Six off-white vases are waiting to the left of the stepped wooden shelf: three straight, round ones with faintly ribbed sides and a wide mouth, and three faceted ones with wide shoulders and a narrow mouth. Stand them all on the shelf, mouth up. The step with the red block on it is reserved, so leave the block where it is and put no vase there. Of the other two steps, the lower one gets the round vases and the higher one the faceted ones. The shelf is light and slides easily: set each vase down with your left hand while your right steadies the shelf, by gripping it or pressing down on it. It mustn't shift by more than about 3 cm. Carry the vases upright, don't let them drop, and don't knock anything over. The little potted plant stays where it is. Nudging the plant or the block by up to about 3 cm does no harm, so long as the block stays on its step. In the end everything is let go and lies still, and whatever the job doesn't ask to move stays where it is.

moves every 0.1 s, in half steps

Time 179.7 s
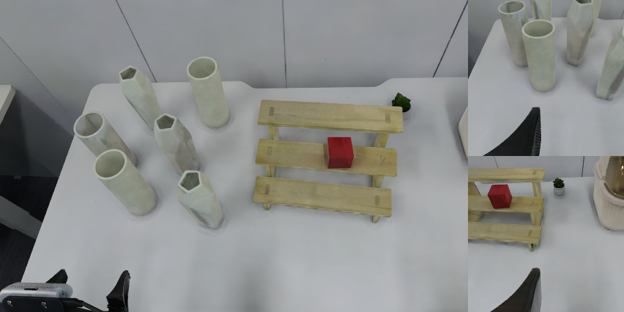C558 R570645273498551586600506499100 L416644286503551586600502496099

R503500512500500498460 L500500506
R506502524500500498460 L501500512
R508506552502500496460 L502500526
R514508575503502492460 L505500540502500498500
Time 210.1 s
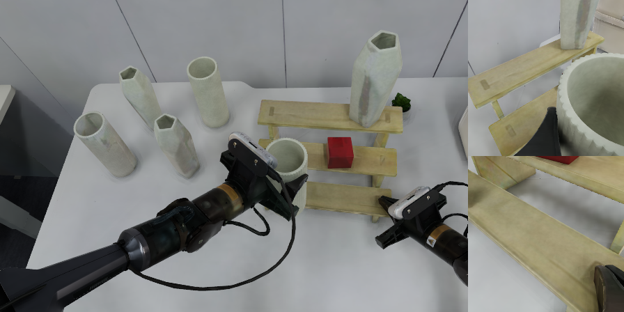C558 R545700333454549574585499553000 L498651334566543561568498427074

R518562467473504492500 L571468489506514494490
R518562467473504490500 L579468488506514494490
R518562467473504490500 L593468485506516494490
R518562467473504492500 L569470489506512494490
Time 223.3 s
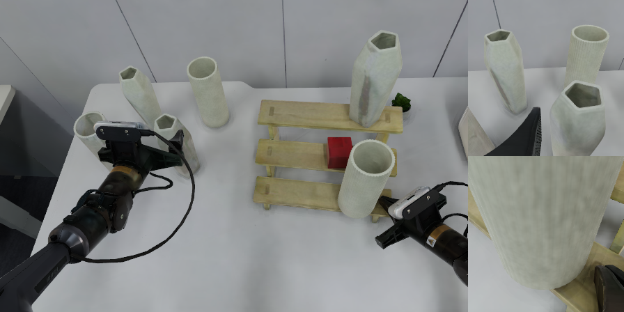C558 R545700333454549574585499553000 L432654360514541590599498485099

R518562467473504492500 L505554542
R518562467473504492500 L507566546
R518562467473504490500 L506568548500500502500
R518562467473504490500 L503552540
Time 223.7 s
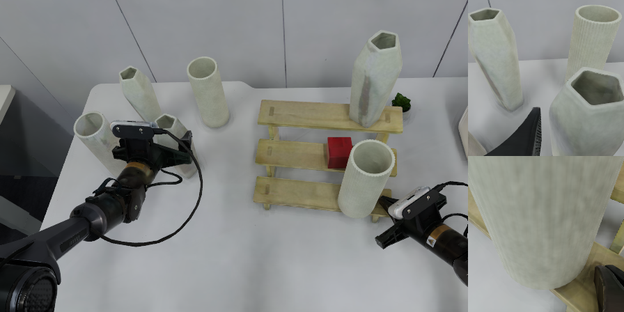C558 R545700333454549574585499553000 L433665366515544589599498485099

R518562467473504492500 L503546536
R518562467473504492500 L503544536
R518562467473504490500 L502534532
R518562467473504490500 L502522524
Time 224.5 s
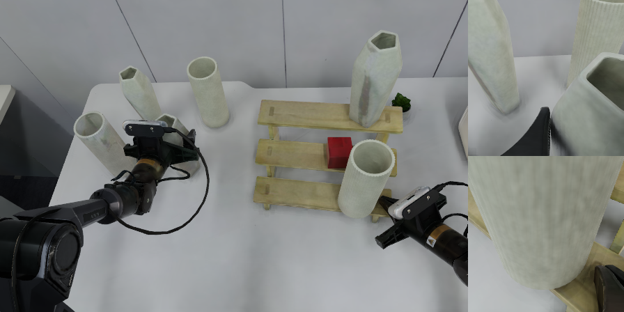C558 R545700333454549574585499553000 L434673373515543589599498485078

R518562467473504490500 L498500502500498500460
R518562467473504492500 L498500500500498502460
R518562467473504492500 L498500500500500502460
R518562467473504490500 L498500500500500502460
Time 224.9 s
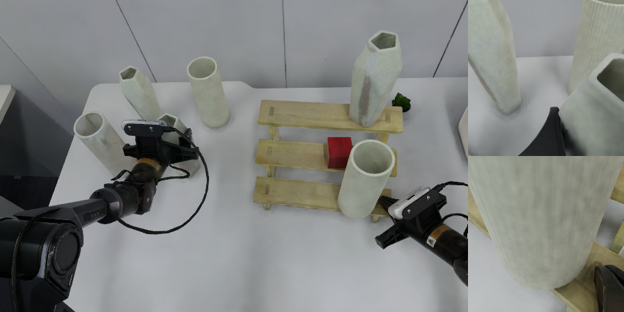C558 R545700333454549574585499553000 L433673373514543589599497486070

R518562467473504490500 L500490500
R518562467473504492500 L502478500
R518562467473504492500 L506446504504502502490
R518562467473504490500 L510416505508502501490
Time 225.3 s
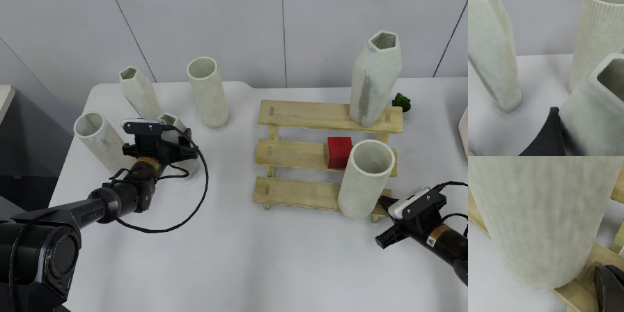C558 R545700333454549574585499553000 L433671373514544589599498486070

R518562467473504490500 L533382506510508499490
R518562467473504492500 L554366502510514499490
R518562467473504492500 L578368496506518500490
R518562467473504490500 L590374493504522500490
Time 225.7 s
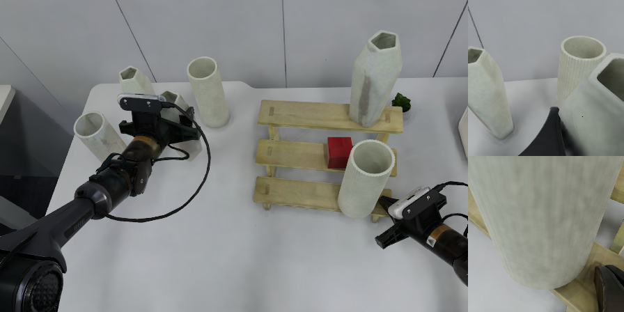C558 R545700333454549574585499553000 L441653375519541589598498480071

R518562467473504490500 L598380491502522500490
R518562467473504492500 L597384489502522500490
R518562467473504492500 L601384488504522500490
R520562466473504490500 L601386488504524498490
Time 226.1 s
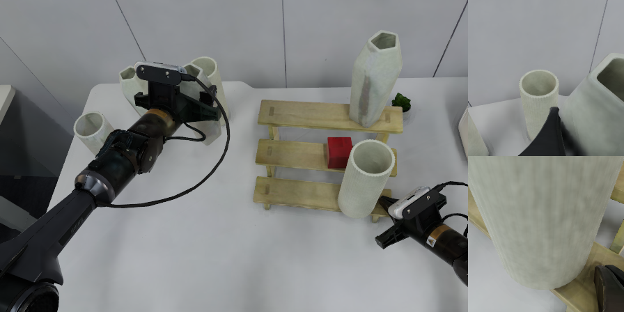C558 R545700333454549574585499553000 L457637375530541586595499468071

R518562467473504490500 L608392490504526498490
R518562467473504492500 L616400489502526498490
R518562467473504492500 L612428494500524498490
R518562467473504490500 L604452496500522500490
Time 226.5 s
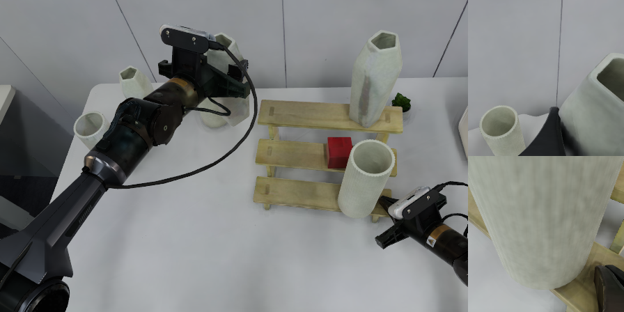C558 R545700333454549574585499553000 L475622375541540582590498456071

R518562467473504490500 L594466497500518500490
R518562467473504492500 L564476495500512500490
R518562467473504492500 L566476497502512500490
R518562467473504490500 L574476500504514500490
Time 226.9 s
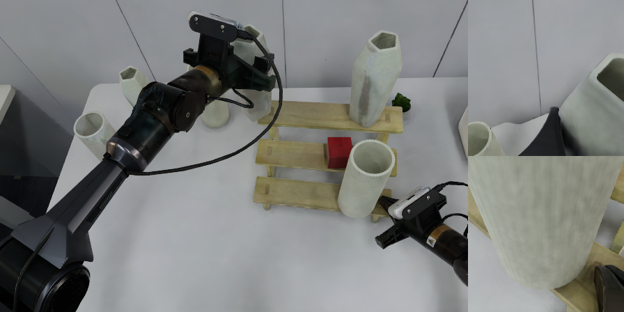C558 R545700333454549574585499553000 L486621376547541578586498450071

R518562467473504490500 L588476501504516498490
R518562467473504492500 L566478497502512498490
R518562467473504492500 L568482497502512498490
R518562467473504490500 L574482498502512500490
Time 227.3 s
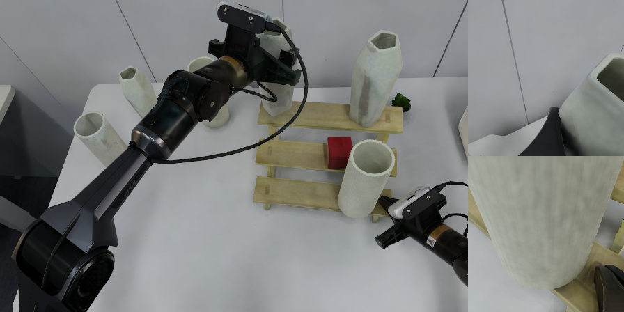C558 R545700333454549574585499553000 L498621378551542575583498444071

R518562467473504490500 L584482500504514500490
R518562467473504492500 L568484495504512498490
R518562467473504492500 L556486494504510498490
R518562467473504490500 L548486496504508498490
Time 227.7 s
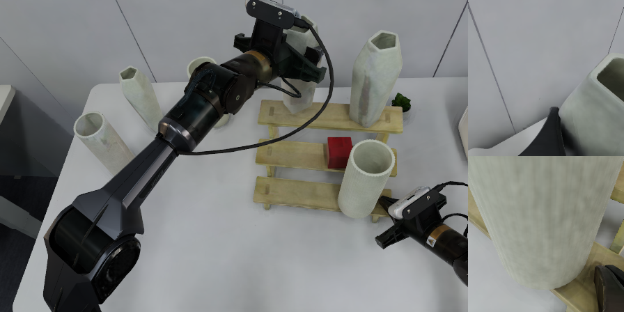C558 R545700333454549574585499553000 L508622379555542572580498440071

R518562467473504490500 L546482495504508498490
R518562467473504492500 L542482493504508498490
R518562467473504492500 L535482491502508498490
R518562467473504490500 L529482492504506498490
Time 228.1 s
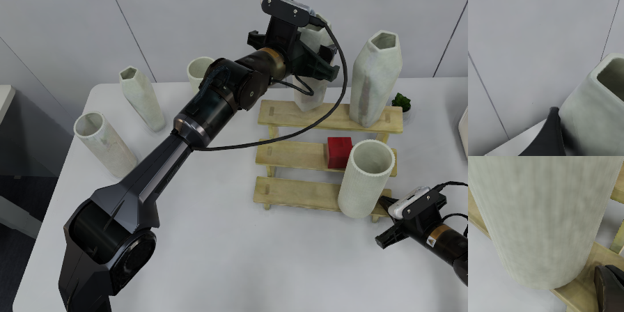C558 R545700333454549574585499553000 L513623380557542571578498438071

R518562467473504490500 L523480490504506498490
R518562467473504492500 L521484488504504498490
R518562467473504492500 L519486489
R518562467473504490500 L519490489504504498490
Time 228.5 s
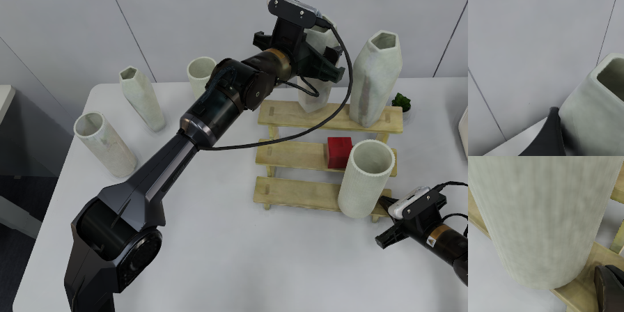C558 R545700333454549574585499553000 L515624380558542570578498437071

R518562467473504490500 L517488491504504496490
R518562467473504492500 L513482491504504496490
R518562467473504492500 L511478491506504496490
R518562467473504490500 L509474491506502496490
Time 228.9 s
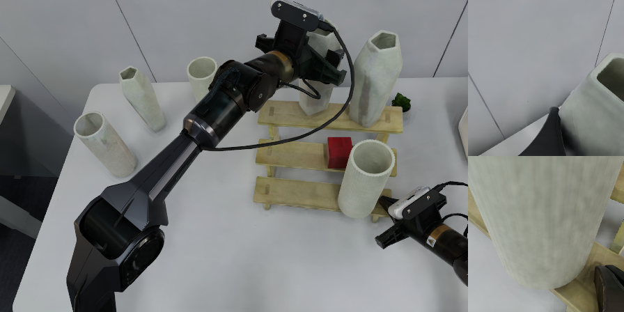C558 R545700333454549574585499553000 L516626380558543569577498437071

R518562467473504490500 L509472491506502496490
R518562467473504492500 L509472491506502496490
R518562467473504492500 L509472491506504494490
R518562467473504490500 L509472491506504494490
R518562467473504490500 L507472491506502496490
R518562467473504492500 L507472491506502496490
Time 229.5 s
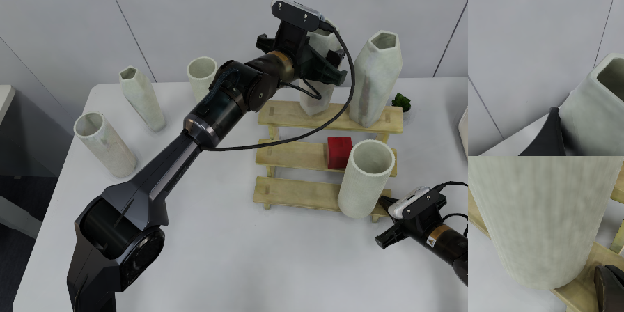C558 R545700333454549574585499553000 L517626379558543569577498436071

R518562467473504492500 L507472491506502496490
R518562467473504490500 L507472491506502496490
R518562467473504490500 L507472491506502496490
R518562467473504492500 L507472491506502496490
R518562467473504492500 L507472491506502496490
R518562467473504492500 L507472491506502496490
R518562467473504490500 L508474493506502496490
R518562467473504490500 L504476496504502496490
R518562467473504492500 L502480496
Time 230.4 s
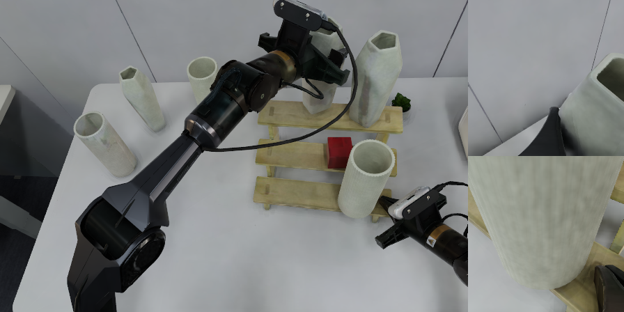C558 R545700333454549574585499553000 L518625379559542569577498436071

R518562467473504492500 L500484498
R518562467473504490500 L498488498
R518562467473504490500 L498490496
R518562467473504492500 L498492496
R518562467473504492500 L498492496
R518562467473504490500 L498492496
R518562467473504490500 L498492496
R518562467473504492500 L495502492
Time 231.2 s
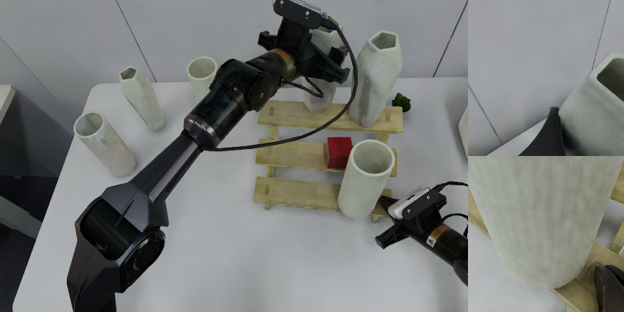C558 R545700333454549574585499553000 L518624379559541569577498436071

R518562467473504492500 L495516488496500500490
R518562467473504490500 L495532488
R520562466473504490500 L497544490
R518562467473504492500 L500546494
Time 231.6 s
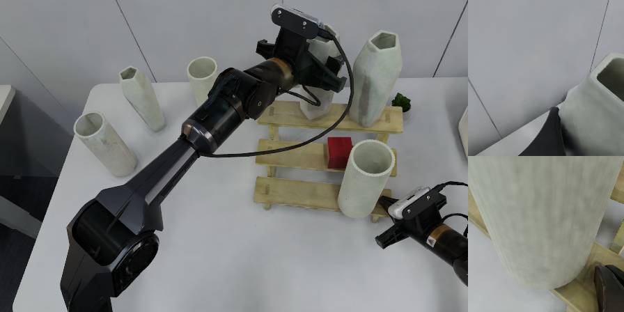C558 R545700333454549574585499553000 L516628377559543569577498436071

R518562467473504492500 L502542496
R518562467473504490500 L504530498
R518562467473504490500 L502522498
R518562467473504492500 L502522498498500498528
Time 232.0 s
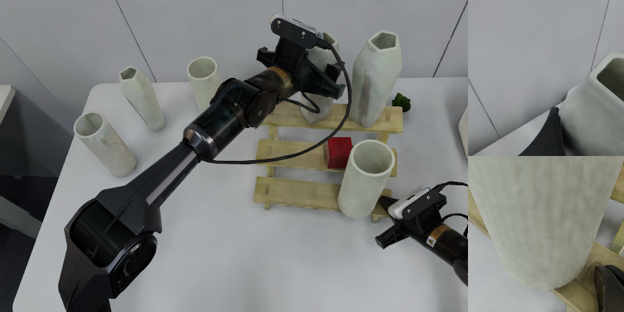C558 R545700333454549574585499553000 L516631377559540570577498436072

R518562467473504492500 L502522496496500500528
R518562467473504490500 L502522498496500502523
R518562467473504490500 L502524496494500504500
R518562467473504490500 L502526496494500504500
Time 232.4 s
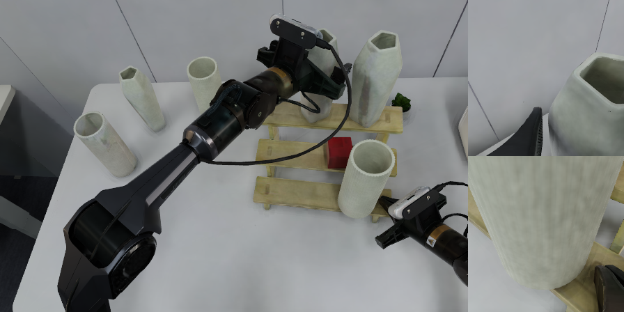C558 R545700333454549574585499553000 L517630377560539570577497436097

R518562467473504492500 L502526496494500504500
R518562467473504492500 L500526496494500504500
R518562467473504490500 L493520490494500504500
R518562467473504490500 L487514483492502507500
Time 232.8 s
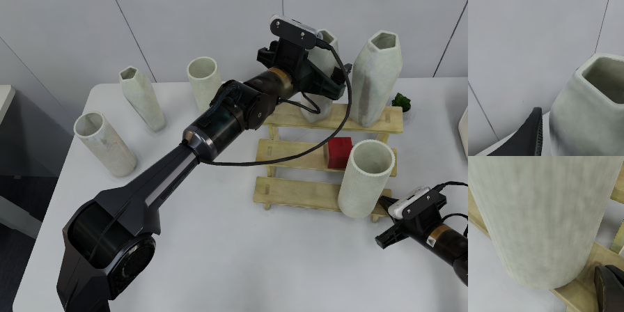C558 R545700333454549574585499553000 L516630376560539570577497436097

R518562467473504492500 L468508468493500509500
R518562467473504492500 L451508458491500511500
R518562467473504490500 L432522455489496511500
R518562467473504490500 L421534458489494511500
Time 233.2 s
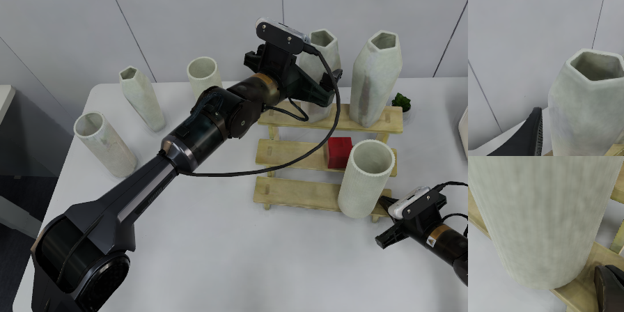C558 R545700333454549574585499553000 L510626369559540570577498436097

R518562467473504492500 L421542466491492509500
R518562467473504492500 L416544478492488507500
R518562467473504490500 L413542486494486504500
R518562467473504490500 L407542491494486504500
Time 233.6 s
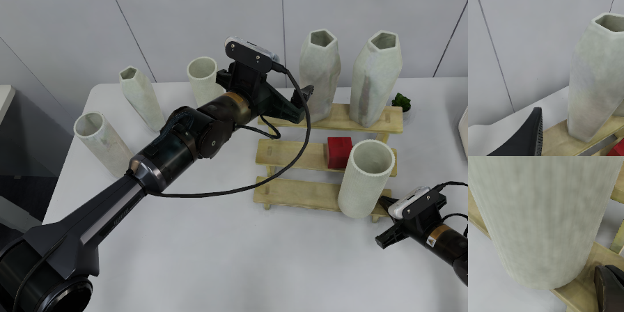C558 R545700333454549574585499553000 L496629365555542572580498440097

R518562467473504492500 L434538497494490504500
R518562467473504492500 L434540499494488504500
R518562467473504490500 L426544500494486502500
R518562467473504490500 L413548496494484504500
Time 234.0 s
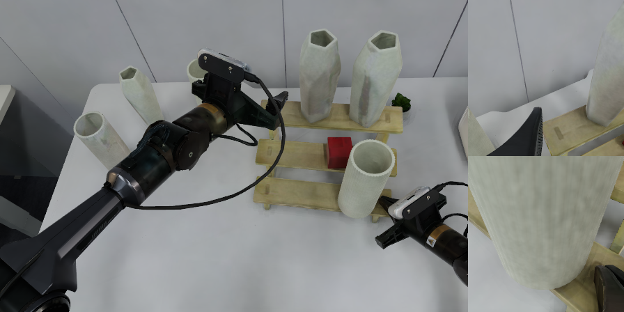C558 R545700333454549574585499553000 L487630364551542575583498445097

R518562467473504492500 L434542501494488504500
R518562467473504492500 L434542501494486504500
R518562467473504490500 L426544500494484502500
R518562467473504490500 L413548496492482503500
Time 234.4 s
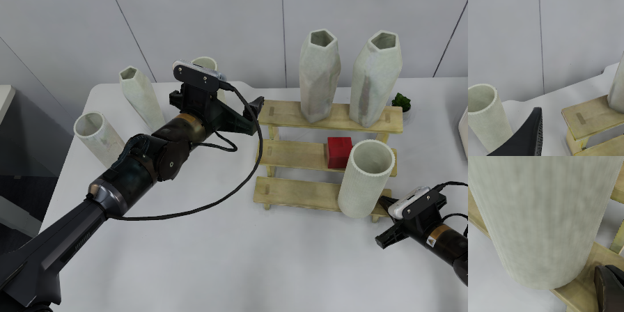C558 R545700333454549574585499553000 L474634364544542580588498453097

R518562467473504492500 L434542499492486503500
R518562467473504492500 L434542499492486505500
R518562467473504490500 L426544500494484502500
R518562467473504490500 L413550496494482502500
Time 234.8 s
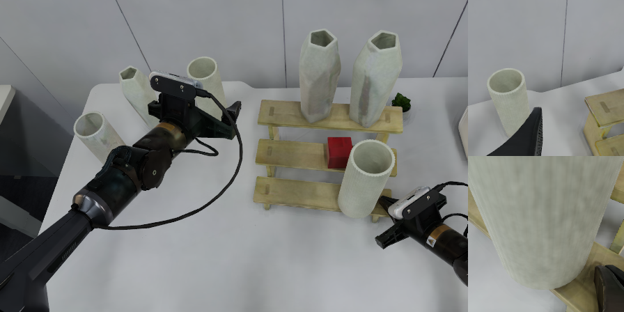C558 R545700333454549574585499553000 L463637364537542583592498460097

R518562467473504492500 L434544499492486503500
R518562467473504492500 L434542497492486503500
R518562467473504490500 L426544498492484503500
R518562467473504490500 L413550496492480501500
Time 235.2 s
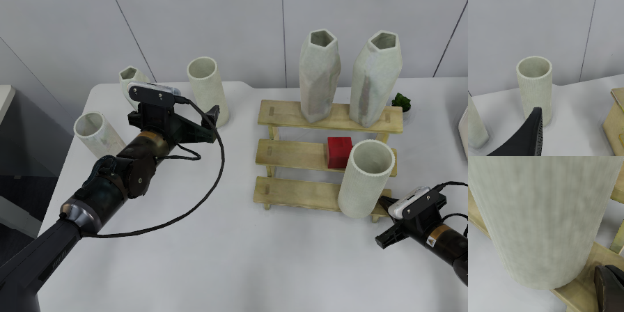C558 R545700333454549574585499553000 L452640364528542586595498469097

R518562467473504492500 L434544497492484501500
R518562467473504492500 L434542497492486501500
R518562467473504490500 L425544496492484501500
R518562467473504490500 L413548494492480501500
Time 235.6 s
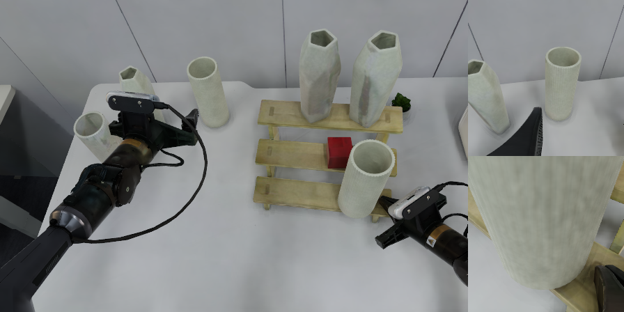C558 R545700333454549574585499553000 L440643364520542588598498479097

R518562467473504492500 L433542495492484501500
R518562467473504492500 L433542495492484501500
R518562467473504490500 L425544494492480501500
R518562467473504490500 L411550493492476501500
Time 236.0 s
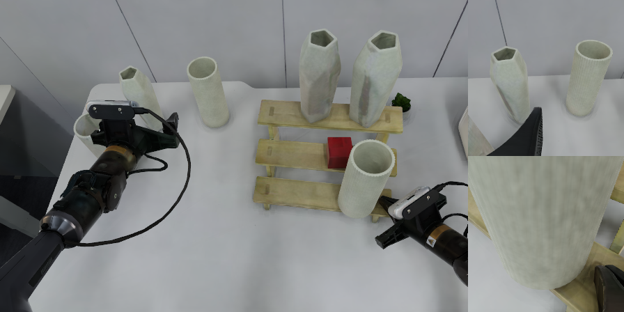C558 R545700333454549574585499553000 L431645364513542590599498487097

R518562467473504492500 L435544493492482503500
R518562467473504492500 L433542493492482501500
R518562467473504490500 L425546494492480501500
R518562467473504490500 L411552493492476501500
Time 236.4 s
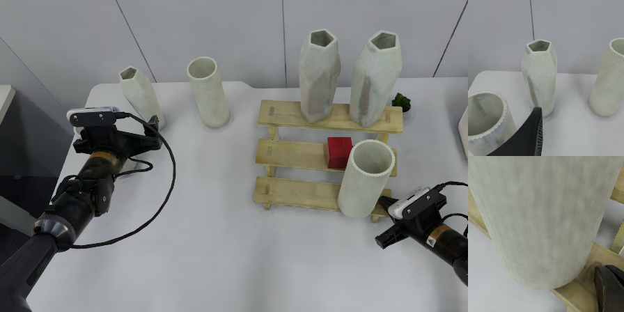C558 R545700333454549574585499553000 L418648364502541591600498499097

R518562467473504492500 L435550493492482501500
R518562467473504492500 L435554493490484501500
R518562467473504490500 L425556494490480499500
R520562466473504490500 L417558494488478499500
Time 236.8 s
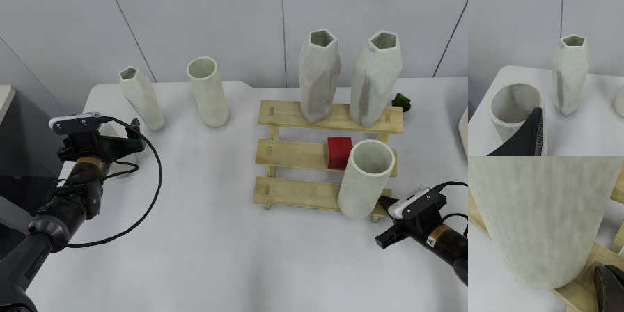C558 R545700333454549574585499553000 L406651364492540591600499509097

R518562467473504492500 L437552493488482499500
R518562467473504492500 L447550492490486499500
R518562467473504490500 L451548492490486497500
R518562467473504490500 L453548491490488497500
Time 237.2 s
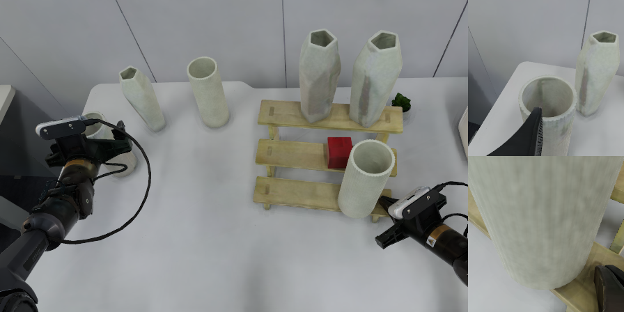C558 R545700333454549574585499553000 L399653364486540590599498516097

R518562467473504492500 L459548491490490497500
R518562467473504492500 L467544490490490497500
R518562467473504490500 L473542490490492499500
R518562467473504490500 L481542491488494499500
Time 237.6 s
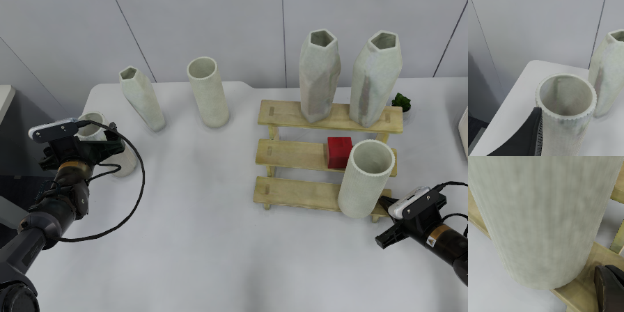C558 R545700333454549574585499553000 L393654364481540590598498521097

R518562467473504492500 L481542491488494499500
R518562467473504492500 L479542492488494497500
R518562467473504490500 L475540492490494497500
R518562467473504490500 L477538492490494497500
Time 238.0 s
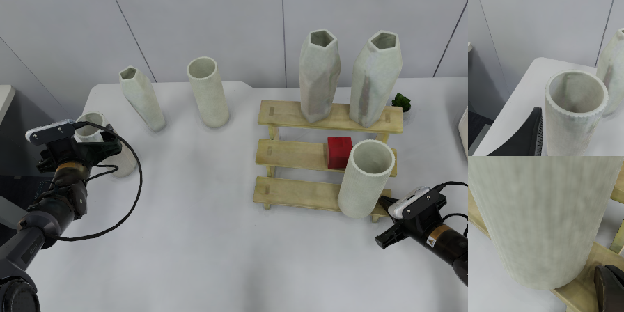C558 R545700333454549574585499553000 L391655363479541589597498524097

R518562467473504492500 L485536493492496497500
R520562466473504492500 L491534493492498499500
R518562467473504490500 L493534492492498497500
R518562467473504490500 L495534492490498497500
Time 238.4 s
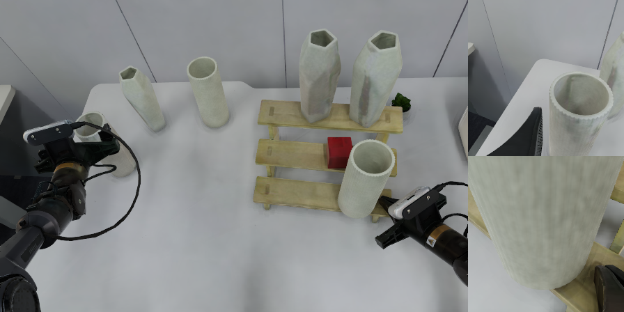C558 R545700333454549574585499553000 L390655364478540589597498525097

R518562467473504492500 L495536492488498497500
R518562467473504492500 L495538490488498497500
R520562466473504490500 L495538492488500499500
R518562467473504490500 L495536492488500497500
R518562467473504492500 L495536492488498497500
R518562467473504492500 L495536492490498497500
